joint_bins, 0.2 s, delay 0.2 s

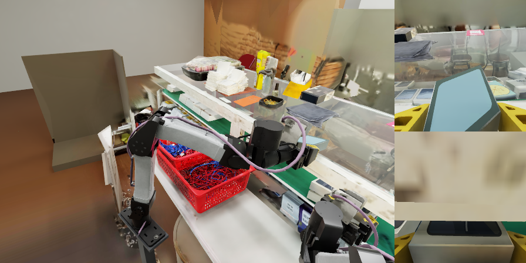R joints 32 83 25 59 47 -2, 365 -224 91, 97 -26 2, -26 -97 2, 70. L joints -55 99 80 15 -39 0, 377 -52 225, 96 -28 -5, -28 -96 -4, 54. Camera -244 -212 579, 62 61 -49, 70 -72 0

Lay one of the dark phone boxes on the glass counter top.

128 128 128 128 128 128 77 135 148 153 123 136 127 36
